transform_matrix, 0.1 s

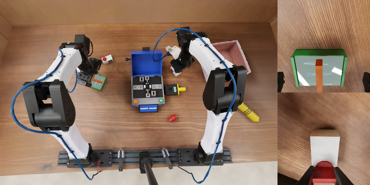R 426 -185 43, -2 0 -100, 53 -85 0, 25. L 383 253 61, 2 -1 -100, 94 -35 2, 95. Camera 63 31 787, 31 -1 -95, -1 -100 0
right matrix: 0.846 0.532 -0.016 0.426 0.532 -0.846 -0.004 -0.185 -0.016 -0.005 -1.000 0.043; gripper: 0.025
left matrix: 0.347 0.938 0.016 0.383 0.938 -0.347 -0.008 0.253 -0.002 0.018 -1.000 0.061; gripper: 0.095

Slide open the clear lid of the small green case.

right matrix: 0.846 0.533 -0.016 0.426 0.533 -0.846 -0.004 -0.185 -0.016 -0.005 -1.000 0.043; gripper: 0.014
left matrix: 0.354 0.935 0.000 0.381 0.935 -0.354 -0.017 0.254 -0.016 0.006 -1.000 0.061; gripper: 0.096
